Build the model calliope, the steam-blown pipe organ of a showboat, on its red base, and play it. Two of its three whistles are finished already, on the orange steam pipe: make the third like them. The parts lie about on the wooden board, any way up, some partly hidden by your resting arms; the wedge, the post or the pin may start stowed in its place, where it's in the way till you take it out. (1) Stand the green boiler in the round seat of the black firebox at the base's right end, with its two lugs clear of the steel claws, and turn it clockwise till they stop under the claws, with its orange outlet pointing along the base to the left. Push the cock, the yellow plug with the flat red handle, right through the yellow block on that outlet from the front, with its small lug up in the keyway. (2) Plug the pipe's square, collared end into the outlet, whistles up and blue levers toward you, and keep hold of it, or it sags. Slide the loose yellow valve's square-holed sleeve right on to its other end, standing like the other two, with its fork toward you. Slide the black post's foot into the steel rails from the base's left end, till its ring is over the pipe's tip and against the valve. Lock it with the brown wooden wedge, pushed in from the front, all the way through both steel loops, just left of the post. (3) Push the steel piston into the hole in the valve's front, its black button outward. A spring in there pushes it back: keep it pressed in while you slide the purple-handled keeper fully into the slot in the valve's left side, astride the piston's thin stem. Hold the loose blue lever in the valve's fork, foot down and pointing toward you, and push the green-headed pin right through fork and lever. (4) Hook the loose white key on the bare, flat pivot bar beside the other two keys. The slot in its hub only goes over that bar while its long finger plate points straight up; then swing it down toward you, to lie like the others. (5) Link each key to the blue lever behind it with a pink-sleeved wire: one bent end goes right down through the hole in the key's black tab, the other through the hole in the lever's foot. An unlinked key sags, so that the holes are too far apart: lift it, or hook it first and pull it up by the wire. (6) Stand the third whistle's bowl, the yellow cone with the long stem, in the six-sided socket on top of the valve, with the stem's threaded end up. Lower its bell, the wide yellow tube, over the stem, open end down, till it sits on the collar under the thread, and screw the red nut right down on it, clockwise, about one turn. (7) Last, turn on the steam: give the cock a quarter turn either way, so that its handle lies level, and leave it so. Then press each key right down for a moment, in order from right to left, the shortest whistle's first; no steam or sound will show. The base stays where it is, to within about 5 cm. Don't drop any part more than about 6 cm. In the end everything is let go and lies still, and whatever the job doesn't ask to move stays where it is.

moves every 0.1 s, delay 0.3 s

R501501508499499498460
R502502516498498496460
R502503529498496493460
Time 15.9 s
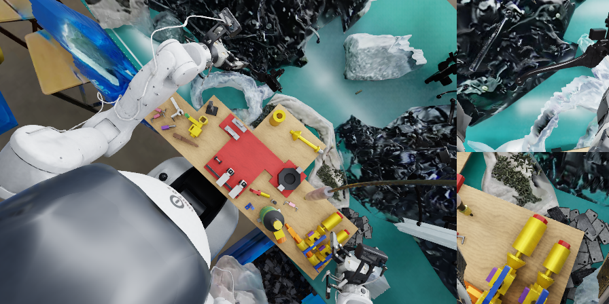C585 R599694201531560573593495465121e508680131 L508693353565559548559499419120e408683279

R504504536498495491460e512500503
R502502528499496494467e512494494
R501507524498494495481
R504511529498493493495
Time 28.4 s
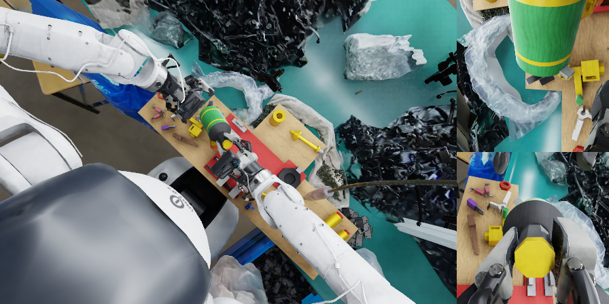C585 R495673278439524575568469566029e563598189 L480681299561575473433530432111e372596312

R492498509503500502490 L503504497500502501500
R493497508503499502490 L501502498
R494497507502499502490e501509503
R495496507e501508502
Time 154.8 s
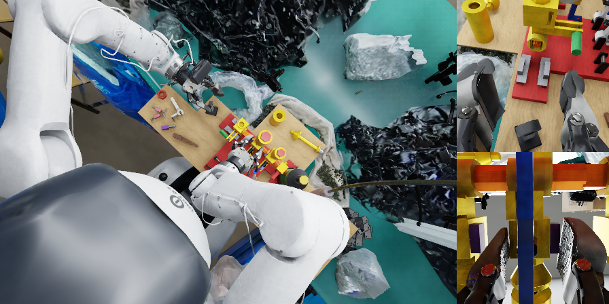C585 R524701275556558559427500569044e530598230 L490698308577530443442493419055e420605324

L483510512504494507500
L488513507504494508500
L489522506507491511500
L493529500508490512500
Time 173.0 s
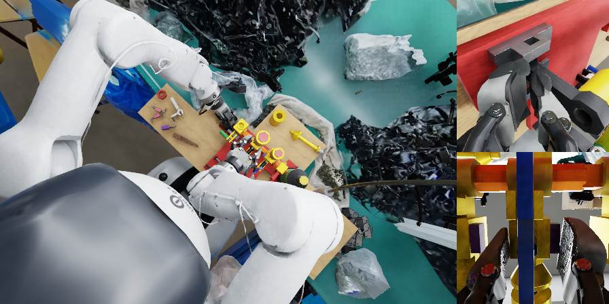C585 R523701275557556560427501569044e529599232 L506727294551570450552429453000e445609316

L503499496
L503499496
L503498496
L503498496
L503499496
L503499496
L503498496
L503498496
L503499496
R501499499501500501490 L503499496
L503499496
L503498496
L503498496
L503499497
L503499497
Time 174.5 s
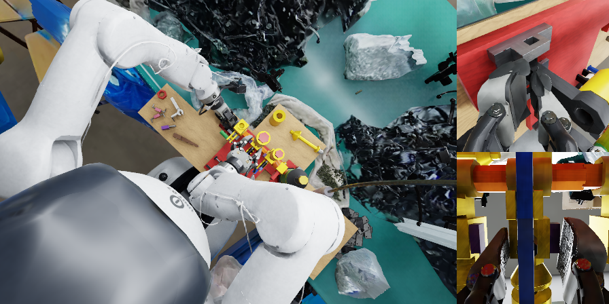C585 R523701275557557560428500569044e529599231 L506727294551570450553429453000e445609316

L503499497
L503499497
L503499497
L503499497
L503499497
L503499497
L503499497
L503499497
L503499497
R500500501499500499490 L503499497
R499501501498500498490 L503499497
R499502501 L503499497
R499502500 L503499497
R500502499 L503499497
R500502499 L503499497
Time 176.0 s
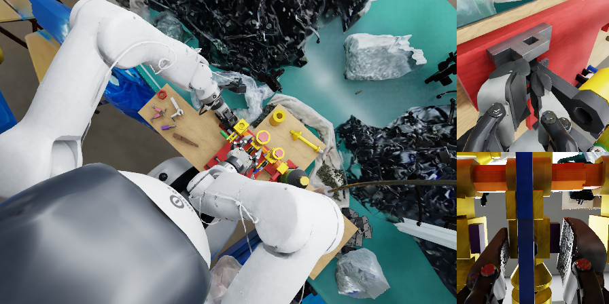C585 R523701275557556560427501569044e529599231 L506727294551570450552429453000e445609316

R500502499 L503499497
R500502499 L503499497
R500502499 L503499497
R499502499 L503499497
R499502499 L503499497
L503499497
L503499497
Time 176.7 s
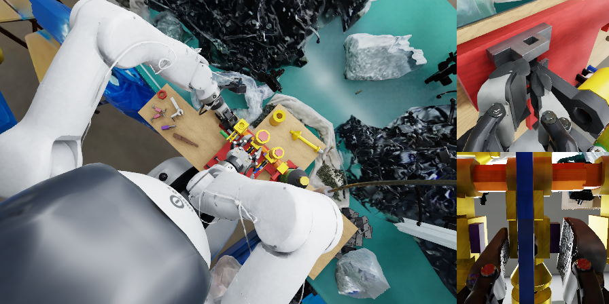C585 R523701276558556559427502569044e528599232 L506727294551570450552429453000e445609316

L503499497
L503499497
R500501499500501501490 L503499497
R501500499501501502490 L503499497
L503499497
L503499497
L503499497
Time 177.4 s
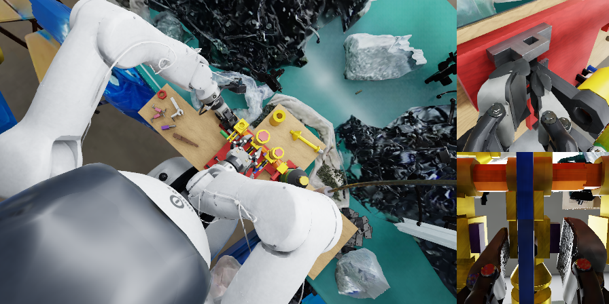C585 R523701276558556559428501569044e528599232 L506727294551570450552429453000e445609316

L503499497
L503499497
L503499497
L503499497
L503499497
L503499497
L503499497
L503499497
L503499497
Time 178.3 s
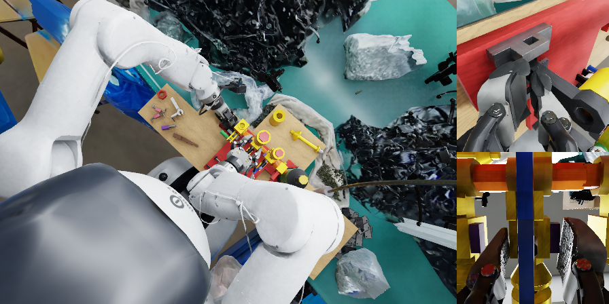C585 R523701275557557559428500569044e529599231 L506727294551570450552429453000e445609316

L503499497
R500500500500499499490 L503499497
R499500499500498499490 L503499497
R498500499 L503499497
R498500499 L503499497
L503499497
L503499497
L503499497
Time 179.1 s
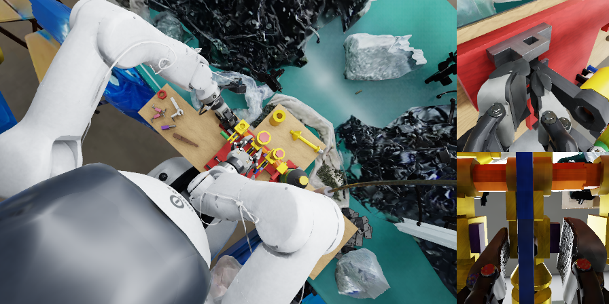C585 R524701275557556560427501569044e529599231 L506727294551570450552429453000e445609316

L503499497
L503499497
L503499497
L503499497
L503499497
L503499497
L503499497
L503499497
R500499501501500502490 L503499497
R501498501502501503490 L503499497
R501498501 L503499497
R501498501 L503499497
R502498501 L503499497
R502498501 L503499497
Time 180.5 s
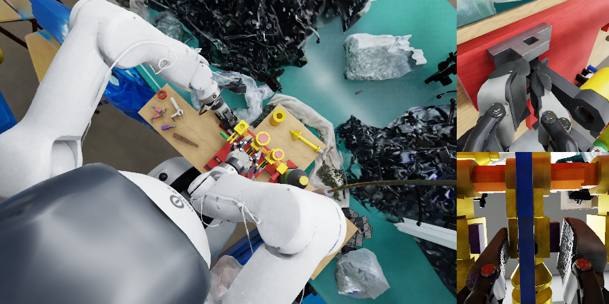C585 R523701275556557561427499568044e530599231 L506727294551570450552429453000e445609316

R502498501 L503499497
R502498501 L503499497
R502498501 L503499497
R502498501 L503499497
R502498501 L503499497
R502499501 L503499497
R502499501 L503499497
R501499501 L502499497
R501499501 L502499497
R501500502499500498490 L502499497
R501501502498500497490 L502499498
R501501502 L502499498
hold
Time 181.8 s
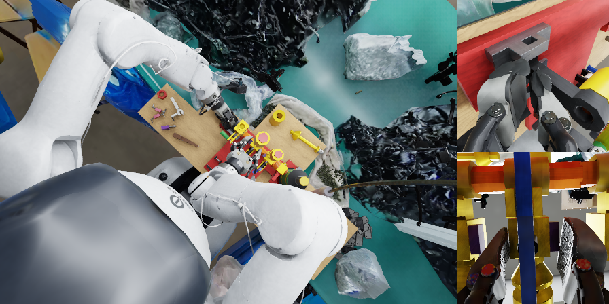C585 R523701275556557560427498569044e530599231 L507727293551570450552429453000e445609316

hold
hold
hold
hold
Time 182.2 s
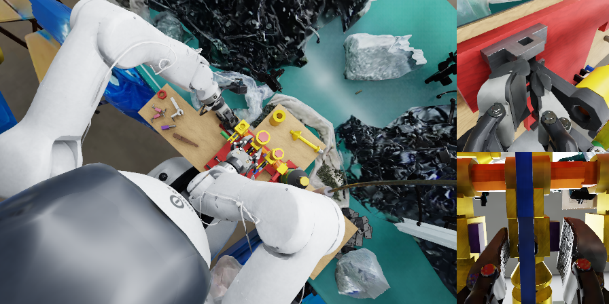C585 R523701275557556560427501569044e529599231 L507726293551570450552428453000e445609315

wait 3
L502500498
L504500496
L506500494
L508499492
L506500494
